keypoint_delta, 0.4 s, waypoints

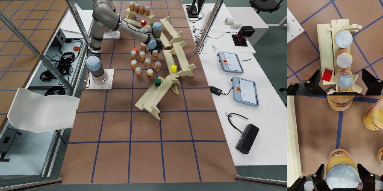R 114 949 1052, 0 100 0, -99 0 -12, 73. L -107 705 1730, 3 100 -2, 53 0 85, 88. Camera 1005, -1 87 49, 100 1 0

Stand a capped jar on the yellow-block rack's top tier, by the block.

R516462492451501495547501506 L500500501502500502497500495
